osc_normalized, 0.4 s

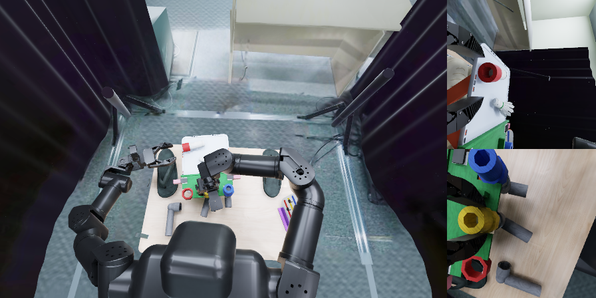R 345 26 194, 2 3 -100, -37 93 2, 44. L 531 209 199, 37 -93 -7, -93 -37 -1, 67. Camera 58 -46 1233, 44 1 -90, 5 -100 1

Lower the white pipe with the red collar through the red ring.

[0.001, -0.002, 0.000, -0.006, 0.007, 0.053, 1.00, 0.049, -0.017, 0.006, 0.010, 0.005, -0.022, -0.44]
